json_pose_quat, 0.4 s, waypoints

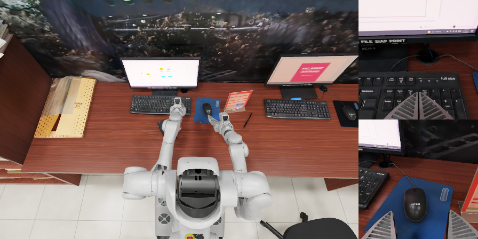R 521 -160 111, 80 18 -57, 22 -98 0, 78. L 647 81 62, 77 -4 -63, -5 -100 1, 0. Camera -140 40 1302, 47 3 -88, 2 -100 -2
{"right": {"position": [0.521, -0.160, 0.111], "rotation": [0.050, -0.882, -0.098, -0.459], "gripper": 0.078}, "left": {"position": [0.647, 0.081, 0.062], "rotation": [0.013, 0.904, -0.021, 0.428], "gripper": 0.000}}

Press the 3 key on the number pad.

{"right": {"gripper": 0.080}, "left": {"position": [0.627, 0.043, 0.054], "rotation": [0.011, 0.906, -0.021, 0.424]}}
